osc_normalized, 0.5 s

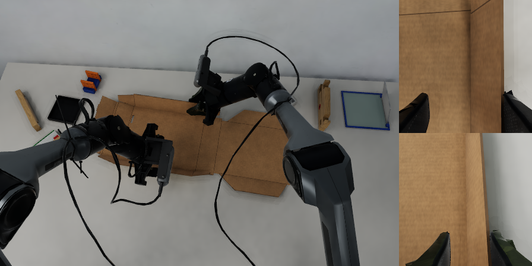R 490 16 47, 8 71 -70, 99 -10 1, 27. L 327 81 42, 12 -40 -91, -98 10 -18, 51. Camera 14 -31 821, 45 3 -89, 6 -100 0

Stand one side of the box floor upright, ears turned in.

[0.032, 0.004, -0.026, -0.003, -0.004, 0.000, 0.69, -0.001, 0.001, -0.002, 0.001, -0.001, 0.002, -0.01]
